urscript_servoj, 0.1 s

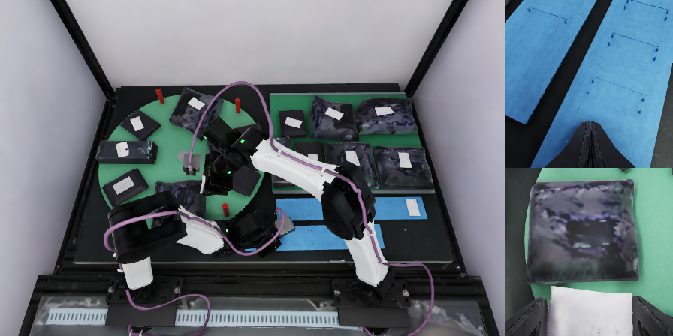R joints 53 120 106 -48 -22 -35, 261 141 150, -3 56 -83, 100 6 1, 56. L joints -67 104 35 26 -1 0, 161 -69 16, 30 -67 -68, -92 -40 -1, 0. Camera -166 -7 965, 51 2 -86, 2 -100 -2
servoj([0.9199, 2.0967, 1.8457, -0.8346, -0.3790, -0.6163]) # right
rq_move(91) # right
servoj([-1.1663, 1.8223, 0.6171, 0.4569, -0.0162, 0.0068]) # left
rq_move(255) # left

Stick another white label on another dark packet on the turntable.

servoj([0.9824, 2.2109, 1.9774, -0.8232, -0.3360, -0.5325]) # right
rq_move(107) # right
servoj([-1.1701, 1.8250, 0.6179, 0.4119, -0.0192, 0.0039]) # left
